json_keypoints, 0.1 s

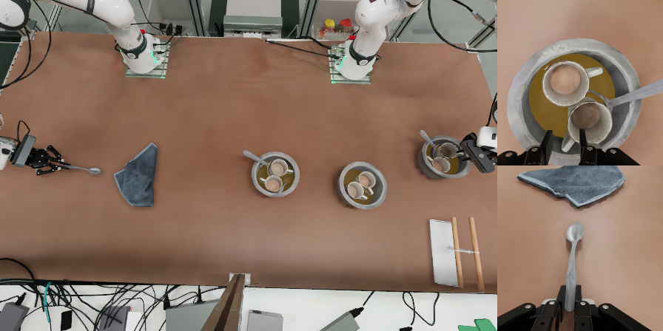R 560 -759 31, 8 71 -70, 99 -10 1, 14. L 505 852 136, -16 7 -98, -86 -49 11, 34. Camera 881 24 1037, -32 -1 -95, -3 100 0
{"right": {"points": [550.5, -844.0, 115.1, 543.2, -757.0, 31.0, 577.2, -760.5, 31.5]}, "left": {"points": [524.5, 843.5, 253.7, 481.6, 838.8, 138.5, 528.1, 865.4, 132.8]}}

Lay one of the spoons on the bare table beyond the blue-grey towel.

{"right": {"points": [550.6, -843.6, 115.1, 535.3, -755.8, 30.9, 585.5, -760.9, 31.6]}, "left": {"points": [521.6, 845.5, 238.7, 479.1, 839.7, 123.4, 524.4, 868.2, 117.9]}}
